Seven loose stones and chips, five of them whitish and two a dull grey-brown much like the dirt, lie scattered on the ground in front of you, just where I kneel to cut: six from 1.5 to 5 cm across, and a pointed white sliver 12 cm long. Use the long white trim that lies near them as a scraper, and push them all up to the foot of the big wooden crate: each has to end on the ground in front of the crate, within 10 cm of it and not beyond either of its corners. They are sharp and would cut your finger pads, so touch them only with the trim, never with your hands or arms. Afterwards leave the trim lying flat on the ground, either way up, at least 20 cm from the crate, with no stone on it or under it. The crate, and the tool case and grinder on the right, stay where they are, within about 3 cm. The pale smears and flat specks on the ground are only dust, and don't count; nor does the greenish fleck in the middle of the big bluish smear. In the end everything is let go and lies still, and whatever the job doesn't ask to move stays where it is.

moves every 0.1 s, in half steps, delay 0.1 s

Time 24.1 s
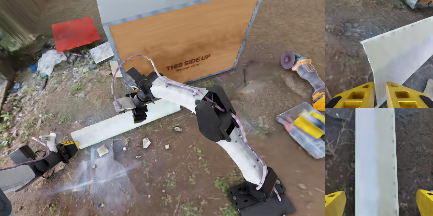C556 R450658354445584500465477591073 L385667325542544580590468470012

R507568512501502502494 L503504497
R501562502499500502500 L503504497
R502536494499500502493 L503504497
R501514490501500504494 L503504497
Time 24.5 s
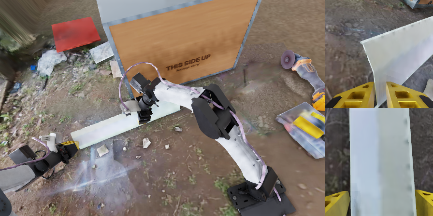C556 R451668356446584500466478591065 L385667325542544580590468471012

R503506490 L496506493499500498524
R502502492499500502500 L488510491499500498524
R503484490498500501500 L476496483501502496529
R507476483494500498500 L481462486511514491511
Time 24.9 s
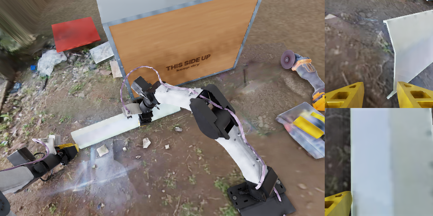C556 R451671355445584499466478591062 L378673322533552579593470481040

R511470468490500497487 L476430489518518488515
R515462452485500494487 L484402489523524484510
R516464450485500494491 L512404495524526480505
R516470448485500494487 L536392489525528478510
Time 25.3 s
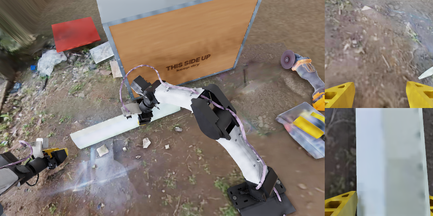C556 R452669352447584497465481592050 L364670318526558577596475487054

R517468445483500495487 L552378485528528474510
R518468443483500495493 L551364487531526477506
R519476445483500495489 L548340490534520482510
R517478459486500498489 L553358504536520483510
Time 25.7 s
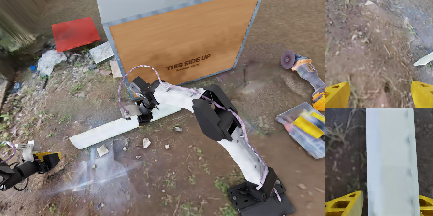C556 R453667348449585493465486592033 L362664311528561574595472487069

R517482459486500498494 L559356504532518482505
R519482460487500496500 L556356499530514483500
R519488462487502496492 L556344493525508486508
R517488467488502497493 L554360500527508487508
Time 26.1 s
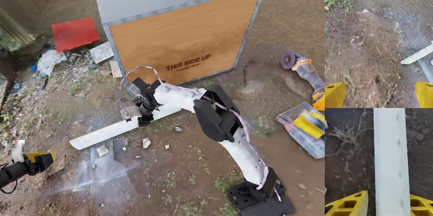C556 R454667345449585490464490593024 L364654307527563572595472488077

R516492471488502497500 L556360501524506490505
R514496473489500495500 L559368497518504488500
R515496475491500495480 L564360493511498491506
R512494478491500495480 L569348492510494494505
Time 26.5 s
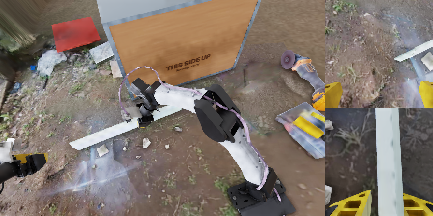C556 R454666343449585488464492593008 L364643302520569569597478494084

R512496480493502496492 L568372502515498490500
R510494486494502498493 L568394508516502486500
R505494491496502501493 L578402509511500484500
R500494494498500501493 L588390504505496489500
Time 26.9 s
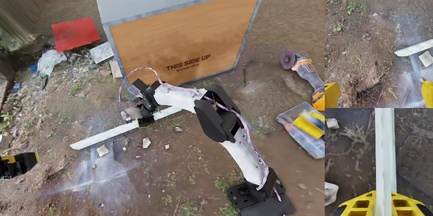C556 R455667342451586487464494593007 L365633298510576564599483504087

R500494494 L587384509510498492500
R497494497 L592378507510494494506
R494494498 L597388502504490493506
R494494498499498502493 L592412507508496488500
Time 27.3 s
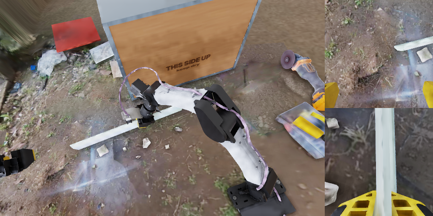C556 R455667342451586487464494593007 L370621295498583556599493514092

R494494498 L595412503507494489500
R494494498 L595420503505494489500
R494494498 L598420506505494489500
R494494500 L588432512514500485500
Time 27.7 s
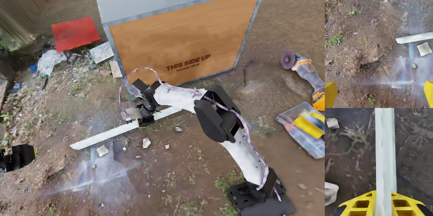C556 R455667342451586487464494593007 L376613292487588546597502522092

R494494498 L581442506515498483500
R496494499 L583448508515500481500
R497494497 L583446515517504484500
R499496498 L584446519519506483500
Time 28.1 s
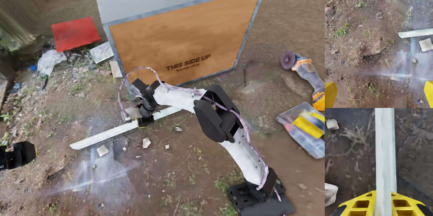C556 R455667342451586486463494593007 L379609290481590539596508528092

R498496499 L579452515520506481500
L578456517520506479500
L578458517520508479500
L578460519520508479500
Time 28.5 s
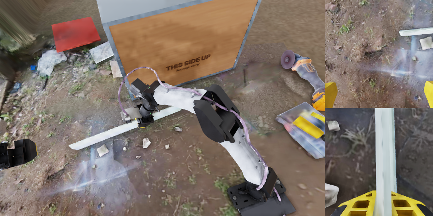C556 R454666342451586486463494593007 L382606289476590536594512532092

L575464521521510477500
L571470522523510475500
L566474524524512473500
L565476526524514473500
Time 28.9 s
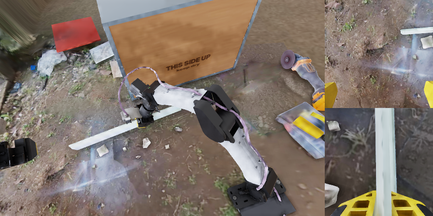C556 R454666342451586486463494593007 L383605288474590534593514534092

L567476529524516473500
L567476529526516474500
L561480527523516475500
L554484523521514475500
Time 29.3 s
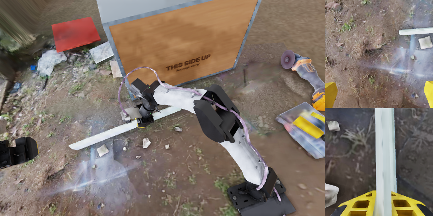C556 R454666342450586486463494593007 L385604289475590536593512534092

L546486521518514478500
L540490519516512480500
L533494517511512482500
L527498516510510486500
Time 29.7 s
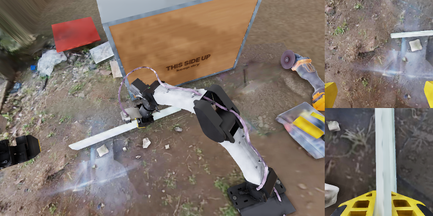C556 R454666342450586486463494593007 L388602290481589541595505532092

L520498512507508489500
L512500509504506493500
L507500506
L503500505
